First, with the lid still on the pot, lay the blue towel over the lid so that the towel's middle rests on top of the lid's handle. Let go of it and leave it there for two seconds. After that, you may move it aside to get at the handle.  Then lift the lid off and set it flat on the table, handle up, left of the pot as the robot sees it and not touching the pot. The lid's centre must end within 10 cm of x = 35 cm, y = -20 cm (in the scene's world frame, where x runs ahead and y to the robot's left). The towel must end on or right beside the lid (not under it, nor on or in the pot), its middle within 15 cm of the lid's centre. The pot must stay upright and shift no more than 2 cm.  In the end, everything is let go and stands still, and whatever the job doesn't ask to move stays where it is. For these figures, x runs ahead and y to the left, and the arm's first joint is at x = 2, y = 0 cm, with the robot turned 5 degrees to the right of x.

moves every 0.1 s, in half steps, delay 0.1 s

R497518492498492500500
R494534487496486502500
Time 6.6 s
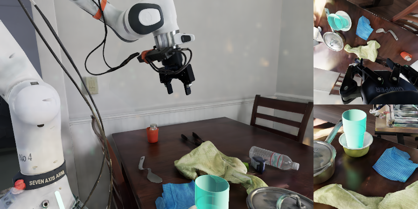C511 R521528426520598510437505577088e404438367

R491560475494474503500
R492578467494466503500
R494572468496468502500
R492576467494466503500
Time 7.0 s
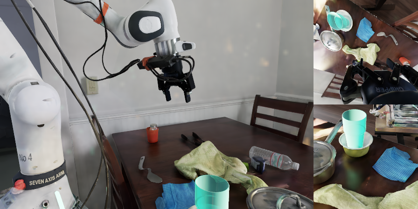C511 R520536423517598509429505570088e405438368

R490578467494462503500
R493572471494464503500
R492576469494464503500
R492580467494462503500
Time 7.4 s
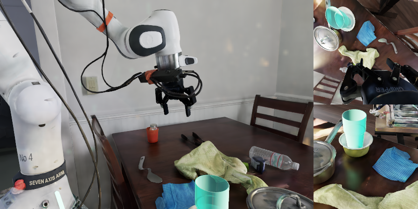C511 R518548417512599509418505556088e409437368

R493572471494464501500
R492578469494464501500
R492580467492462503500
R492574469494464503500
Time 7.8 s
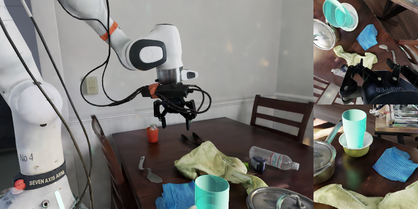C511 R516560413509599508409505541088e414437370

R494578466494464503500
R494582466494462503500
R495574470494466503500
R494578468494464503500
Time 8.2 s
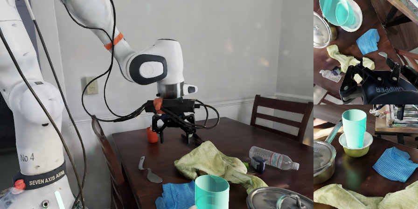C511 R514571408505600505403504525088e421437374

R494582468494462503500
R495574472496466502500
R495572472496468502500
R497566474496470502500
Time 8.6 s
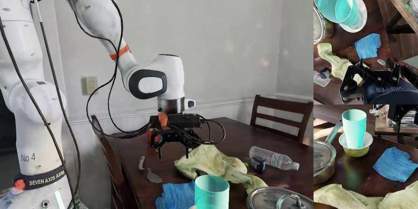C511 R512582403502600503400502508088e429438380

R499560476496474502500
R499552478496476500500
R502536484496482500500
R502528486498486500500
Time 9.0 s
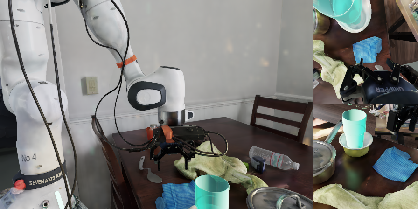C511 R511590401500600501400500497088e435439386

R505522487500488500500
R507518489500488498500
R507518491500490498500
R507518493500490498500
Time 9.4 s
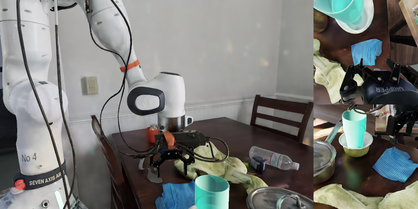C511 R511594399500600500400500492088e438440389

R505518493500490500500
R505516495500490500500
R507510495500492498500
R512504497
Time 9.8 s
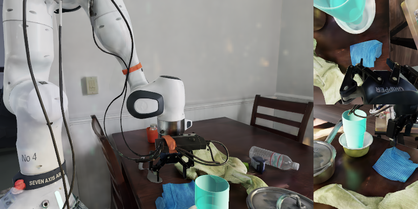C511 R510597398499600499401499487088e440441392

R512500499
R512498499
R510496501
R510496499
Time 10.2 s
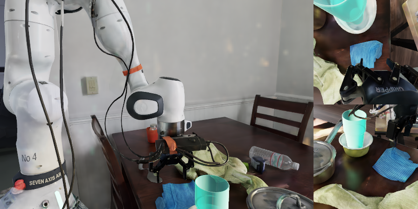C511 R510597398499600499401499486088e441441393

R510498499
R506498499
R504500498
hold
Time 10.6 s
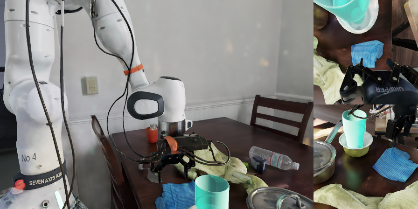C511 R511597398500600500401500486088e441441393

hold
hold
hold
R501520506
R501542510
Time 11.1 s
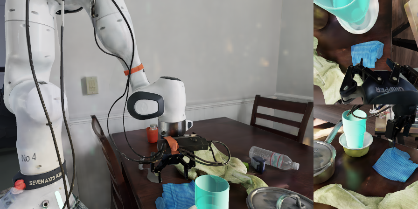C511 R511597398500600500401500486088e442442394

R502568514
R504590514
R505582507
R507576505494498503500
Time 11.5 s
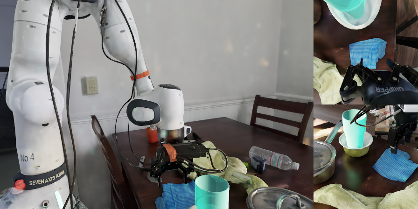C511 R510606401501600501401501486088e448446400

R511568505
R511554505
R510544503
R508536499
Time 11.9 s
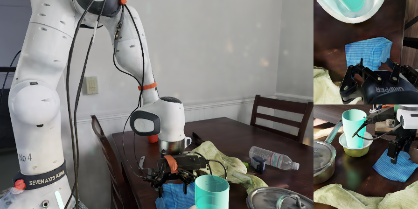C511 R511615402500600499401500486088e457452405

R508530499
R506520499
R506510499
R506502499500500500492
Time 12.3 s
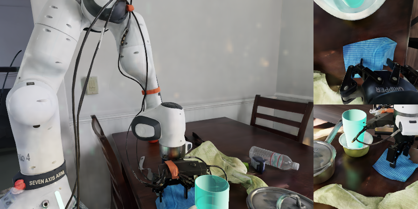C511 R511618401500600500401500486088e460455406

R508498499500500500492
R510496501500500502486
R506498499500500504492
R508496499500500504485
